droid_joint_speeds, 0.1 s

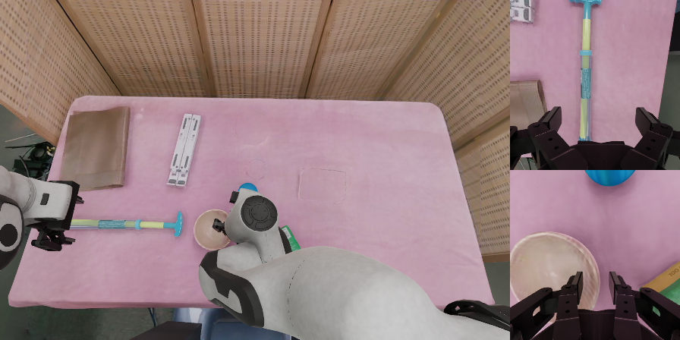R joints 18 15 21 -147 16 170 -13, 369 58 59, 3 21 -98, -17 -96 -21, 32. L joints 6 -22 21 -154 10 132 59, 348 425 220, 0 0 -100, -100 -7 0, 85. Camera 243 -2 879, 37 1 -93, 6 -100 2

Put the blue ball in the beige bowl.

[-0.10, -0.30, 0.08, -0.06, 0.11, -0.25, -0.07, 0.63, 0.00, 0.00, 0.00, 0.00, 0.00, 0.00, 0.00, 0.00]
